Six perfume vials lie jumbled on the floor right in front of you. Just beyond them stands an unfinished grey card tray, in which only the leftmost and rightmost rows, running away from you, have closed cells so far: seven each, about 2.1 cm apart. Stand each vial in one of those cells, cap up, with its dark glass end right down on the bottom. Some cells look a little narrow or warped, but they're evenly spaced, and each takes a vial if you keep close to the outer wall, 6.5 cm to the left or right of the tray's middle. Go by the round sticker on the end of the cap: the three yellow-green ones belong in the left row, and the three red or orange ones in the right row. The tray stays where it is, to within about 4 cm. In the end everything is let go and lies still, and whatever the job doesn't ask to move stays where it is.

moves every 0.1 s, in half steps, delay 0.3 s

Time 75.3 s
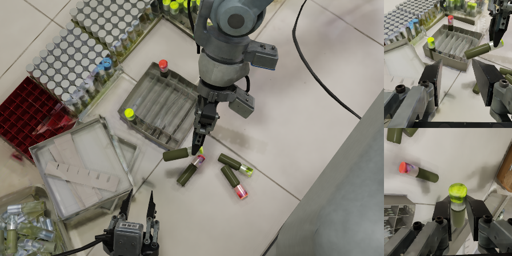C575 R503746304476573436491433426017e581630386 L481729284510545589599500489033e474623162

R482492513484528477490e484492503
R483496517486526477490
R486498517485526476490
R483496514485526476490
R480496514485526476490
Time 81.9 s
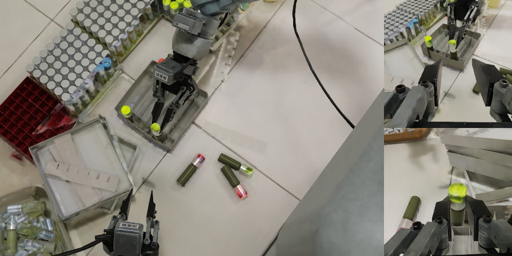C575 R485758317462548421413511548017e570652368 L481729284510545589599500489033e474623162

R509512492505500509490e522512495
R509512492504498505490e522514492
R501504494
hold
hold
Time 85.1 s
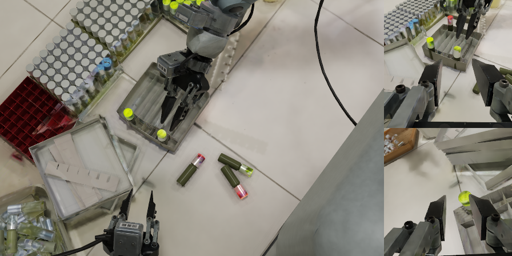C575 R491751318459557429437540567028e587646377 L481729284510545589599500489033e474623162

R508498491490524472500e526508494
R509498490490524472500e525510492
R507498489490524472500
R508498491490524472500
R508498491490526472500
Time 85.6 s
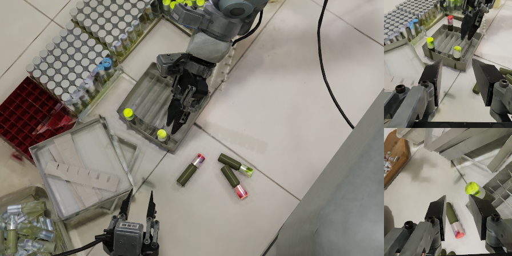C575 R493751316460562432466559573028e592647376 L481729284510545589599500489033e474623162

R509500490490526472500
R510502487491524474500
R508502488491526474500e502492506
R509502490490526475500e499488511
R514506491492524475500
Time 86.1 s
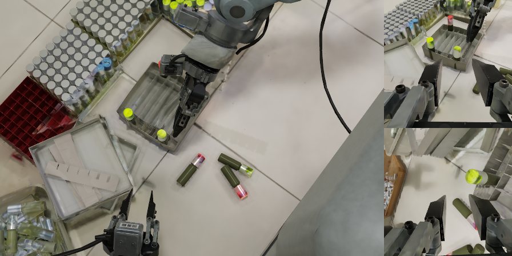C575 R495751315461566436501570572028e597648375 L481729284510545589599500489033e474623162

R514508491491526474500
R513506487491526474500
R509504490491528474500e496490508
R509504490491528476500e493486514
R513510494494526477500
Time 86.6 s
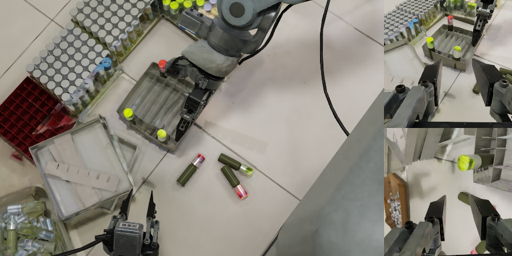C575 R497753313462570440535571561028e599648375 L481729284510545589599500489033e474623162

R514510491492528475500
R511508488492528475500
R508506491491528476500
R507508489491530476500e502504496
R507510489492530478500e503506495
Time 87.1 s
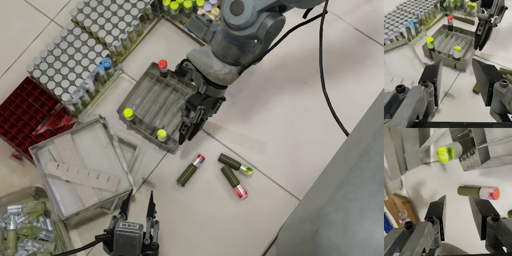C575 R500755311464575444564563543028e600648375 L481729284510545589599500489033e474623162

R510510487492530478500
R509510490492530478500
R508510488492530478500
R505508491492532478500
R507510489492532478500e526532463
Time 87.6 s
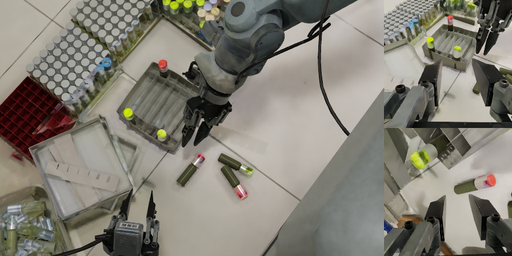C575 R502758310465578449585550518028e601650373 L481729284510545589599500489033e474623162

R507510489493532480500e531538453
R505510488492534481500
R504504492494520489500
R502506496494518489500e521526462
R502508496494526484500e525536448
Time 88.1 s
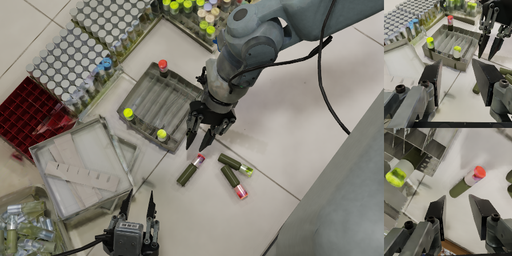C575 R504761308467582454594532489028e606656366 L481729284510545589599500489033e474623162

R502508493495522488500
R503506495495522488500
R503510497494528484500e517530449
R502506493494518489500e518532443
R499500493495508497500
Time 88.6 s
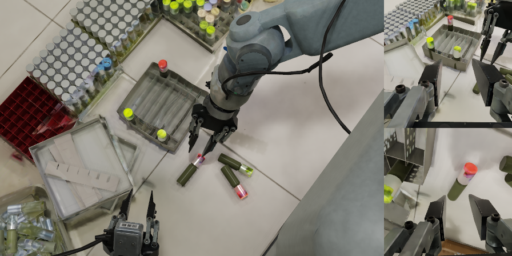C575 R505763307468584456593520470028e610662357 L481729284510545589599500489033e474623162

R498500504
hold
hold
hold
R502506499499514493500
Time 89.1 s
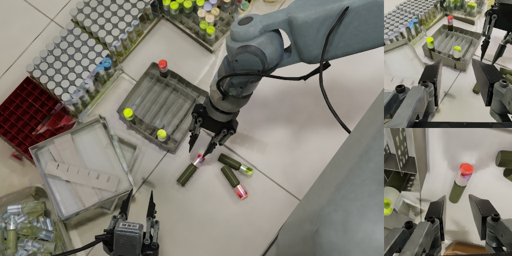C575 R505764306468585457591514460028e612666350 L481729284510545589599500489033e474623162

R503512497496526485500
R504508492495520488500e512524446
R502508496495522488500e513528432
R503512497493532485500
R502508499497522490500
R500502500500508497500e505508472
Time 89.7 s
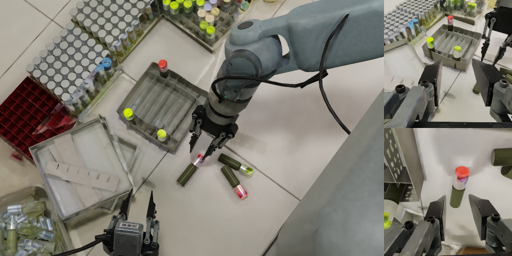C575 R506766306470586460585506448028e613668344 L481729284510545589599500489033e474623162

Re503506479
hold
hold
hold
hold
